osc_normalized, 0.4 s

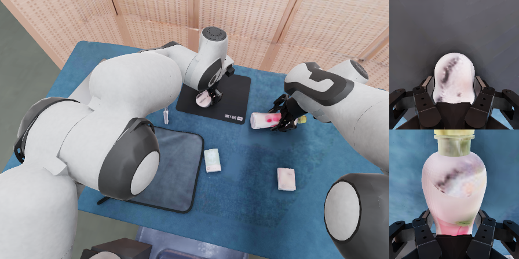R 644 -205 33, -10 37 -92, -97 -26 1, 60. L 702 68 21, 0 0 -100, -61 -80 0, 62. Camera 228 12 786, 38 9 -92, 23 -97 0

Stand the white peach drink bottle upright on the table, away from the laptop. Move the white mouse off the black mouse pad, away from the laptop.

[-0.109, -0.145, 0.502, -0.465, 0.010, -0.137, 0.51, -0.023, -0.148, 0.314, 0.003, 0.004, -0.066, 0.39]
